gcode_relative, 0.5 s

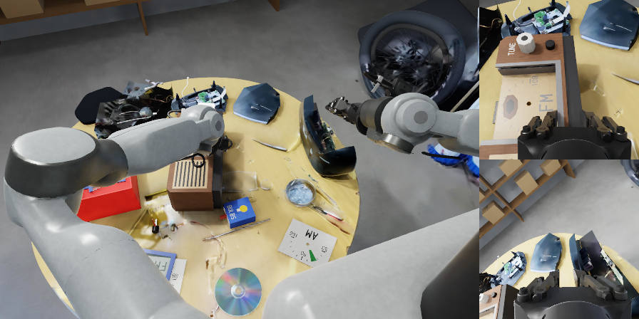R 543 -251 256, 78 -3 -62, -41 -78 -47, 23. L 647 46 96, 50 -20 -84, -38 -93 0, 39. Camera -6 195 891, 58 -20 -79, -33 -94 0

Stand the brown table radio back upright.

T1 G91 G1 X0.0 Y0.0 Z0.0 A0.0 B0.0 C0.0 S24.4
T2 G91 G1 X-7.2 Y-2.7 Z0.2 A0.1 B0.0 C-7.6 S0.0
